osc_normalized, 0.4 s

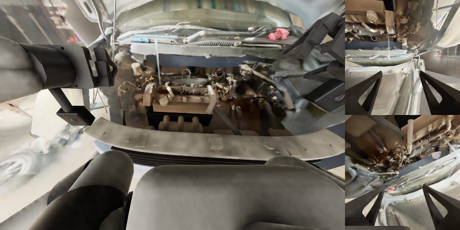R 326 -246 60, 79 3 -61, 27 88 39, 89. L 322 248 51, 93 -1 -38, 1 100 0, 89. Base. Camera 65 62 158, 68 -1 -73, 0 -100 1

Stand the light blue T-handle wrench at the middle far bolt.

[0.000, 0.000, 0.000, 0.000, 0.000, 0.000, -0.99, 0.000, 0.000, 0.000, 0.000, 0.000, 0.000, -0.98, 0.119, -0.048, 0.000]
